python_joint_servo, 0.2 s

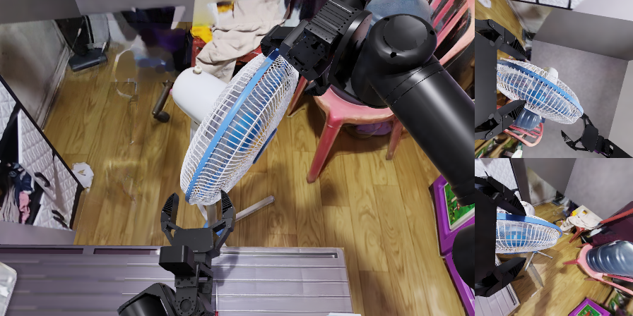R joints -97 -21 77 -52 -160 21 -70, 703 -116 397, 50 14 -86, -50 -76 -41, 94. L joints 154 153 115 -96 32 -21 59, 536 56 234, 99 -1 11, -3 -98 21, 94. Camera 163 -8 902, 56 -2 -83, 0 -100 2
right.servo_j([-1.701, -0.374, 1.346, -0.909, -2.785, 0.374, -1.215])
right.gripper.move(0.094)
left.servo_j([2.690, 2.663, 2.002, -1.683, 0.552, -0.370, 1.023])
left.gripper.move(0.094)

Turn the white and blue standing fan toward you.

right.servo_j([-1.688, -0.376, 1.336, -0.907, -2.826, 0.347, -1.263])
left.servo_j([2.698, 2.635, 2.025, -1.682, 0.577, -0.411, 1.007])
